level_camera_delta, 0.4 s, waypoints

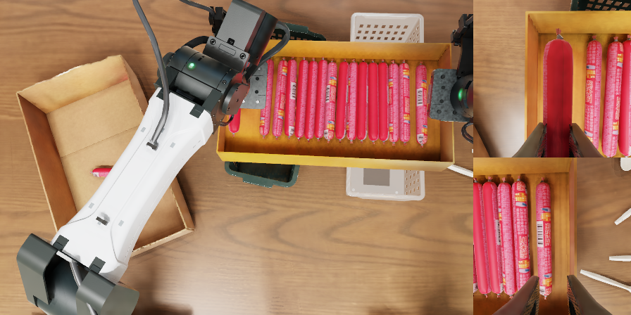R 256 677 237, 2 94 33, 100 1 -8, 20. L -61 680 272, 2 92 40, 100 1 -7, 16. Camera 875, -9 97 22, 100 9 0

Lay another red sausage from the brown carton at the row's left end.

R500500500500500500499 L522548513498501505494
